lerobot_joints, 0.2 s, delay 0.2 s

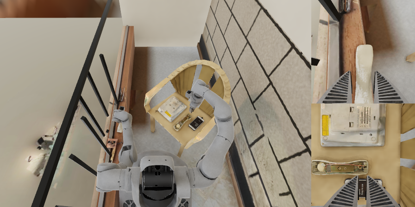R joints 49 -38 -114 -65 53 -66 48, 597 -318 174, 4 0 -100, 68 -73 2, 16. L joints 27 -14 -11 -85 86 69 -64, 598 301 34, 39 11 -91, -13 -98 -17, 53. Camera -132 14 1352, 57 -2 -82, -2 -100 1
{"right_j1.pos": 48.9, "right_j2.pos": -37.5, "right_j3.pos": -114.3, "right_j4.pos": -65.1, "right_j5.pos": 52.7, "right_j6.pos": -65.7, "right_j7.pos": 48.3, "right_grip.pos": 14, "left_j1.pos": 27.1, "left_j2.pos": -14.0, "left_j3.pos": -10.6, "left_j4.pos": -85.0, "left_j5.pos": 85.6, "left_j6.pos": 69.3, "left_j7.pos": -64.1, "left_grip.pos": 45}

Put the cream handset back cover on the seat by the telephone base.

{"right_j1.pos": 48.9, "right_j2.pos": -37.5, "right_j3.pos": -114.3, "right_j4.pos": -65.1, "right_j5.pos": 52.7, "right_j6.pos": -65.7, "right_j7.pos": 48.3, "right_grip.pos": 15, "left_j1.pos": 27.5, "left_j2.pos": -14.2, "left_j3.pos": -11.1, "left_j4.pos": -84.7, "left_j5.pos": 84.3, "left_j6.pos": 68.3, "left_j7.pos": -62.7, "left_grip.pos": 45}
